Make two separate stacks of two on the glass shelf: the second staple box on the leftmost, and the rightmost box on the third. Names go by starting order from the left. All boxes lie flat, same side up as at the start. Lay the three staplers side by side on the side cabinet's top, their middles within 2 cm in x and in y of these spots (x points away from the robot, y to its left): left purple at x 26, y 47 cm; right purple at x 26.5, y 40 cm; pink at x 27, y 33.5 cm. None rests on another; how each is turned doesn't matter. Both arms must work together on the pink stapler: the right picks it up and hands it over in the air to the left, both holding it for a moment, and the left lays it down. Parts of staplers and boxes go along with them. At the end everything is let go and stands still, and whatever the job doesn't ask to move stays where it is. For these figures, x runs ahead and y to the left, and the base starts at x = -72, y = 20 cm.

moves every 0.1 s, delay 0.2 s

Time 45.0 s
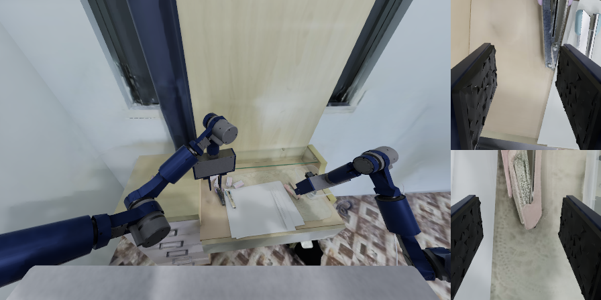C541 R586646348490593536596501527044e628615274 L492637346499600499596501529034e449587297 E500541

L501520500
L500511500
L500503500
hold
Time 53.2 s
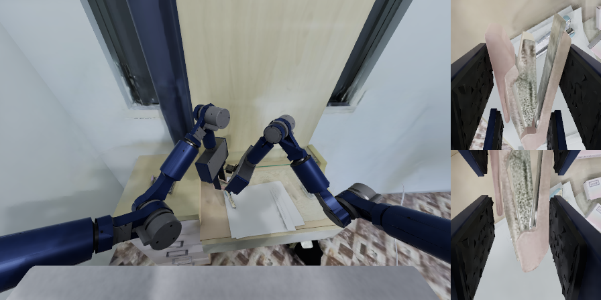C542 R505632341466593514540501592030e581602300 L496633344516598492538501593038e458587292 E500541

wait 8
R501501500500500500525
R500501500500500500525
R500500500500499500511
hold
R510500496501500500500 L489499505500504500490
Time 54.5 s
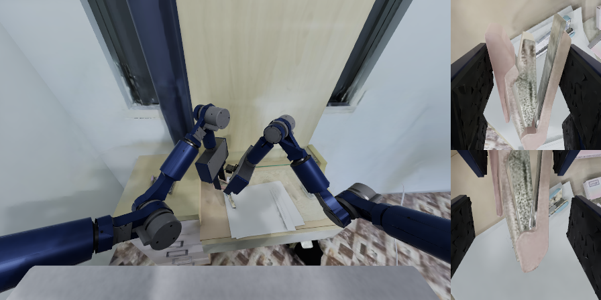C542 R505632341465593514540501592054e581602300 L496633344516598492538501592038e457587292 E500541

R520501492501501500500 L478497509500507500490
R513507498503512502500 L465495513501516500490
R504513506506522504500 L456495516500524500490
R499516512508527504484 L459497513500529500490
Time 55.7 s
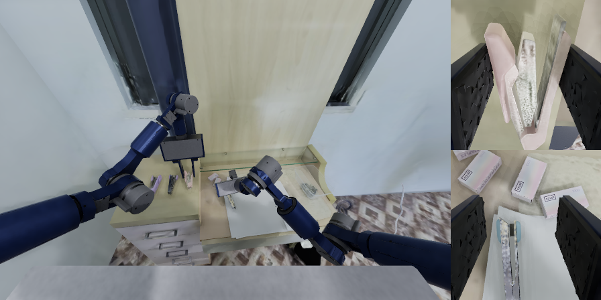C542 R507643353492577563598496518040e572618282 L461632354502598482599500513038e434582307 E500541

R499522526505516502500e476495491 L499512500
R501520520502508501500 L500507500500500500516
R501514512 L500504500500500500516
R501507506 L500502500500500500507
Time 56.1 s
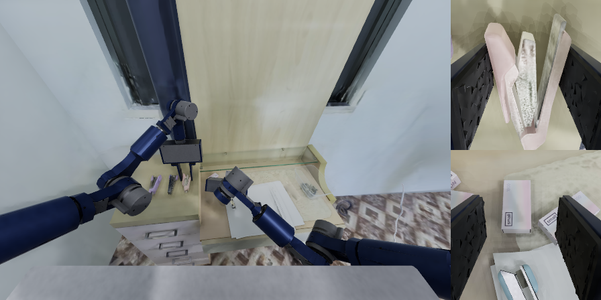C542 R506652363509571570599500486040e560617277 L459638354501598481600500506042e432585307 E500541

R500502502
hold
hold
hold
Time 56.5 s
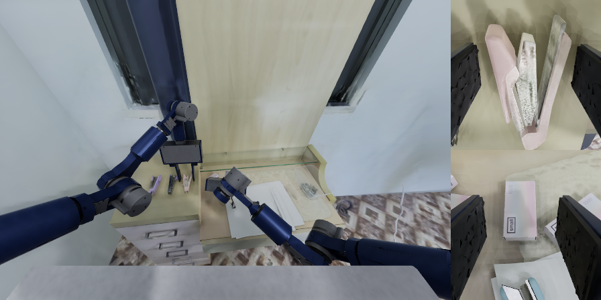C542 R506654365509571570599501486040e559616277 L459638354501598481600500506053e432585307 E500541

R500506508 L500491500502501500500
R501512516 L500481500504501500500
R502515518500499500500 L493468499510502501500
R502516518 L486459499514503501500
R501513513 L480457498516503500520
R501510510 L473457497518503500520
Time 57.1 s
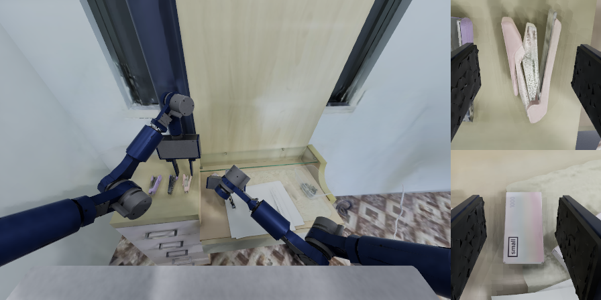C542 R506659371508571570599501487040e559615279 L458628355500600492600500503053e431587307 E500541

R501506505500500500474 L476464498516503500520
R500502502500500500474 L481471498513503500514
R500500501500500500489 L487480499509502500500
R500500500500500500490 L491487499506501500500
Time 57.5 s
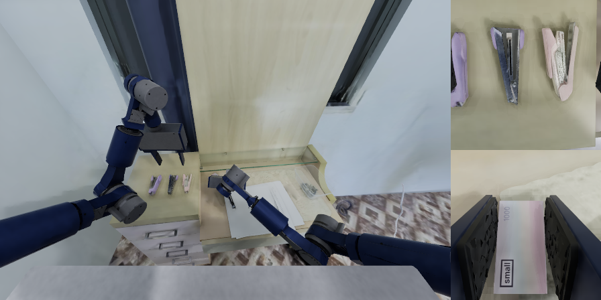C542 R507663375508571570599501487025e559614281 L448610354501599517600499499084e427591306 E500541

R499492493500500500490 L496494500
R499483486
R498485485
R498489487
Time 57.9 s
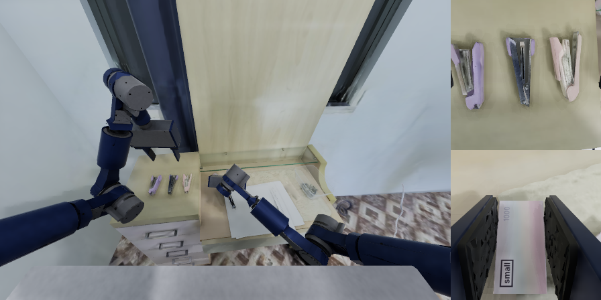C542 R507661374509571570599501487025e559614280 L445605354501597524600499497086e425592307 E500541

R499494493
R500499498 Le495499502
Le495499502
hold
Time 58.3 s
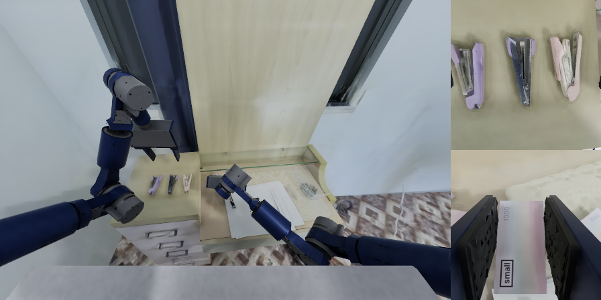C542 R507656369509571570599501487025e559615279 L445606354501597524600500497086e424592307 E500541

hold
hold
hold
R499493493
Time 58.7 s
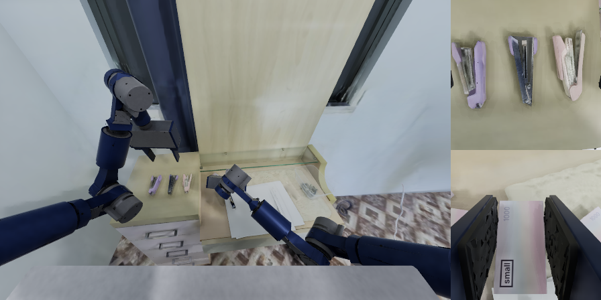C542 R507656369509571570599501487025e559615279 L444606354501597523600500497086e423592307 E500541

R499485486
R508473490500503500490
R517462495500505500490
R525458510500508500490
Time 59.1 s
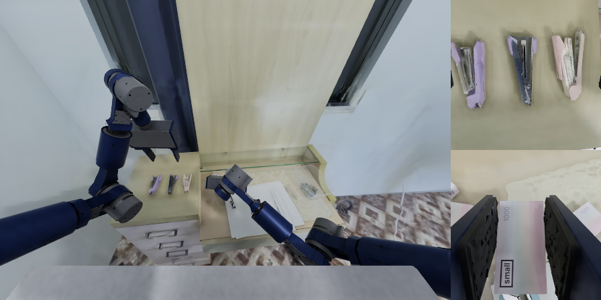C542 R507651365510571570599500486025e559615279 L445606354501597523600500498086e423592307 E500541

R532460522500511500490
R531471537500511501490
R527484548500510501490
R519493545501508500490
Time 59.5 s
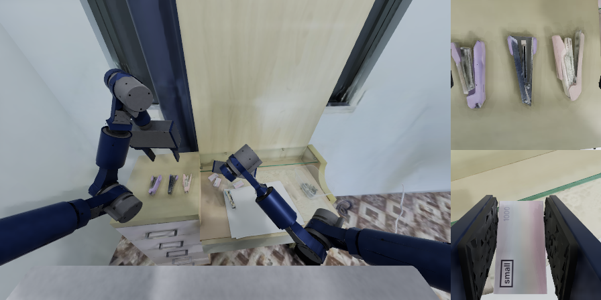C542 R518635371518571568596501473025e558610284 L445606354501597523600500498086e423592307 E500541

R516499540500507500490
R508509524500504500490
R503517510
R501518502
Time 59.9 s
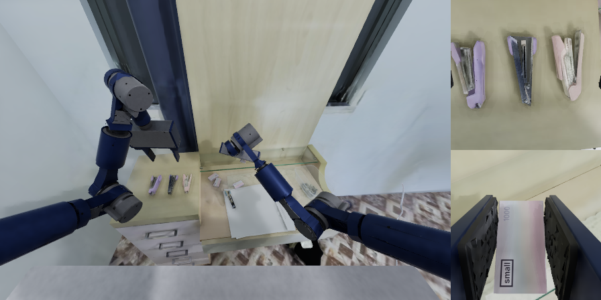C542 R526633388526571565593501463025e556600292 L445606354501597523600500498086e423592307 E500541

R501512501
R500506500500500500516
R500503500500500500516
R500501500500500500507
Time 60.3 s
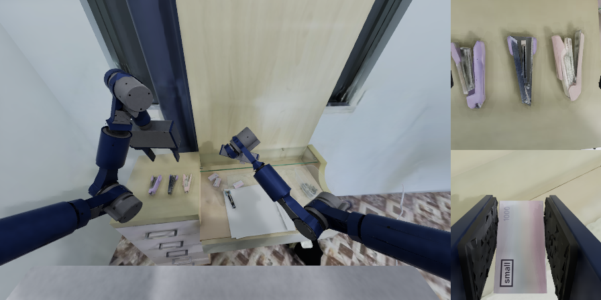C542 R526638390526571565593501463029e556600292 L445606354501597523600500498086e423592307 E500541

hold
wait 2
R499491494
R497481489500498500500
R497487473500484500500
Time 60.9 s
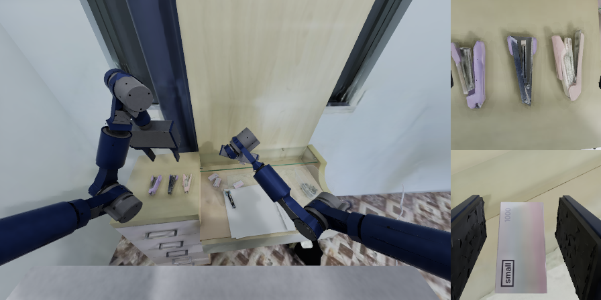C542 R526638389526571565593501462040e558602291 L445606354501597523600500498086e423592307 E500541

R499497458500472500500
R499510452500467501519
R502518453500466500519
R502526454500466500509
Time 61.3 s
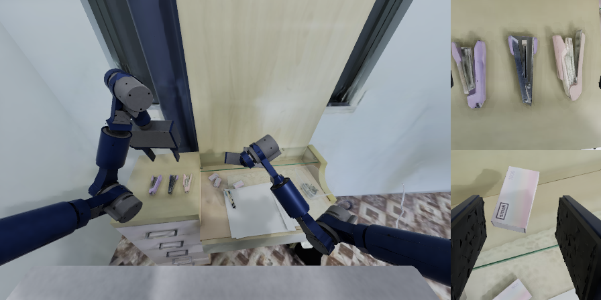C542 R525634377506571570600501491047e570613286 L445606354501597523600500498086e423592307 E500541

R501531457500466500500
R498535475500475499500
R495535495500485500500e524507486
R493525505500492500500e505505492
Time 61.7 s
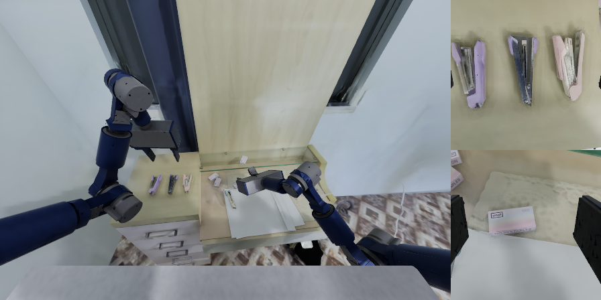C542 R524644359471571565592501540062e597625276 L445606354501597523600500497086e423592307 E500541

R494516510
R497508506
R499501501
hold
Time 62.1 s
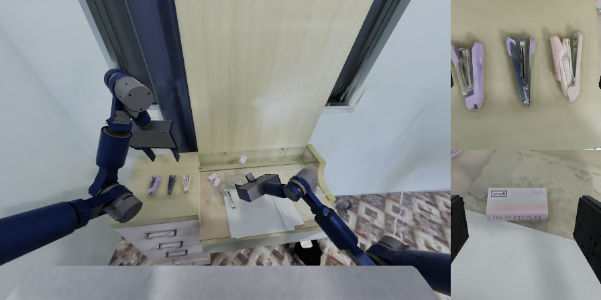C542 R522654360465571561587501549062e601627273 L445606354501597523600500498086e423592307 E500541

hold
R494507506
R488512511
R488514513
R489515514
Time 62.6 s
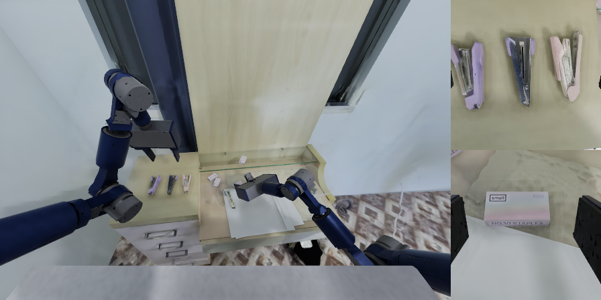C542 R520656362465571561587501549062e600627274 L445606354501597523600500498086e423592307 E500541

R492513511
R495509508
R497505505500500500476
R499502502500500500476
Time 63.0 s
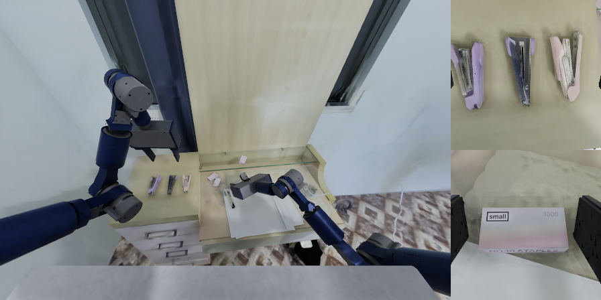C542 R516661367465571561587501549062e596627275 L445606354501597523600500498086e423592307 E500541

R500501500500499500488
R500500500500500500488
R500500500500500500488
hold
